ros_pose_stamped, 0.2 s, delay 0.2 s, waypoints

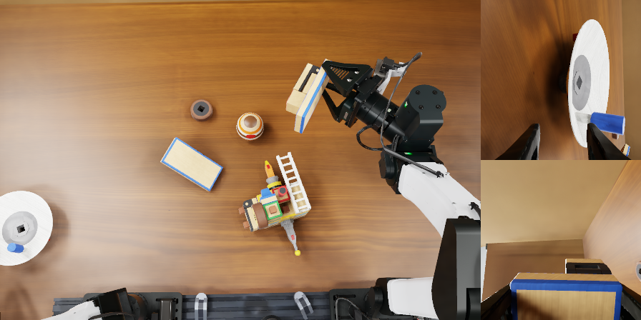R 412 -136 227, 68 72 -9, -7 -6 -100, 64. L 55 525 63, 89 0 -46, 45 -20 87, 33. Camera 33 30 903, 31 0 -95, -2 -100 0
right_pose: {position: {x: 0.4120, y: -0.1361, z: 0.2269}, orientation: {x: -0.684, y: 0.278, z: -0.245, w: 0.628}}
right_gripper: {position: 0.0637}
left_pose: {position: {x: 0.0547, y: 0.5245, z: 0.0626}, orientation: {x: 0.663, y: 0.539, z: 0.403, w: 0.328}}
left_gripper: {position: 0.0330}

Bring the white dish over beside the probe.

right_pose: {position: {x: 0.4119, y: -0.1358, z: 0.2275}, orientation: {x: -0.685, y: 0.276, z: -0.245, w: 0.629}}
right_gripper: {position: 0.0523}
left_pose: {position: {x: 0.0583, y: 0.5249, z: 0.0634}, orientation: {x: 0.645, y: 0.546, z: 0.407, w: 0.347}}
left_gripper: {position: 0.0327}
